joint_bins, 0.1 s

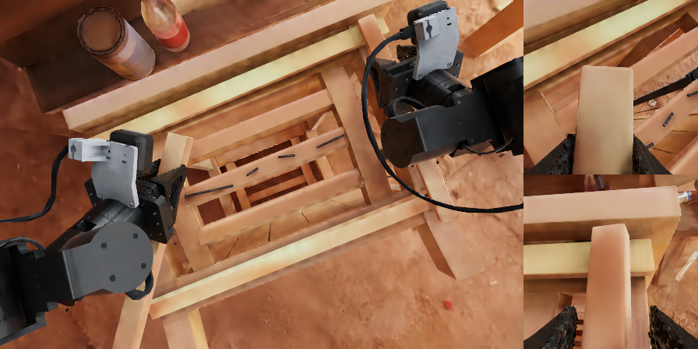R joints 89 77 90 -93 49 82, 132 -224 303, 76 9 -65, 5 -100 -8, 48. L joints -92 83 108 -79 -28 -56, 70 120 350, 45 -53 -72, -53 -81 27, 32. Camera 0 3 811, 6 0 -100, -32 -95 -2

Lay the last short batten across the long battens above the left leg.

128 126 137 132 123 116 132 130 122 123 124 124 117 0
